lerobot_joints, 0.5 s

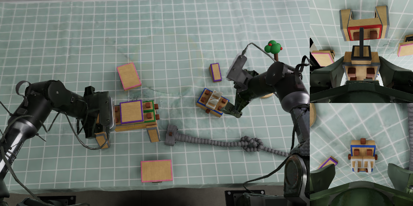R joints -6 92 -62 22 58 -76, 323 -262 109, 19 28 -94, -85 52 -1, 99. L joints -18 83 -61 -27 64 79, 252 123 143, 5 -42 -90, 100 8 2, 63. Camera 3 -12 856, 38 -1 -93, -3 -100 0
{"right_j1.pos": -6.0, "right_j2.pos": 91.6, "right_j3.pos": -62.0, "right_j4.pos": 22.0, "right_j5.pos": 58.1, "right_j6.pos": -75.6, "right_grip.pos": 100, "left_j1.pos": -18.0, "left_j2.pos": 83.2, "left_j3.pos": -60.8, "left_j4.pos": -27.2, "left_j5.pos": 63.9, "left_j6.pos": 78.8, "left_grip.pos": 63}

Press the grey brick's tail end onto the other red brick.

{"right_j1.pos": -6.2, "right_j2.pos": 91.8, "right_j3.pos": -61.4, "right_j4.pos": 21.7, "right_j5.pos": 58.8, "right_j6.pos": -75.4, "right_grip.pos": 100, "left_j1.pos": -16.5, "left_j2.pos": 83.3, "left_j3.pos": -60.9, "left_j4.pos": -28.0, "left_j5.pos": 65.3, "left_j6.pos": 79.4, "left_grip.pos": 22}
